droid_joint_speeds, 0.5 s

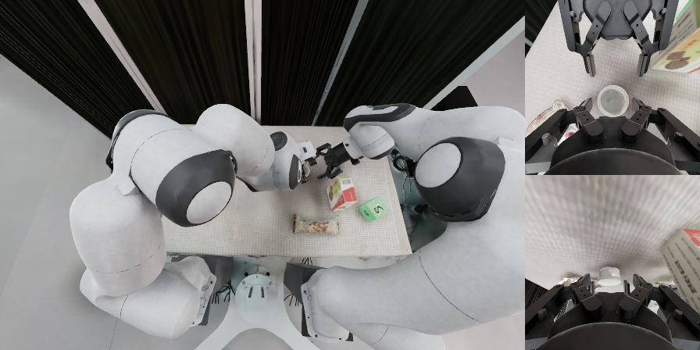R joints -27 31 18 -122 33 121 -9, 471 -205 45, -26 65 -71, -94 -33 4, 85. L joints -17 33 -26 -128 -37 179 25, 458 -146 35, 14 -40 -91, -94 -34 1, 80. Camera 96 4 849, 37 2 -93, 9 -100 1

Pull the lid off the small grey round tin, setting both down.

[0.03, 0.04, 0.02, -0.04, 0.03, 0.10, -0.01, 0.00, 0.00, 0.00, 0.00, 0.00, 0.00, 0.00, 0.00, 0.06]
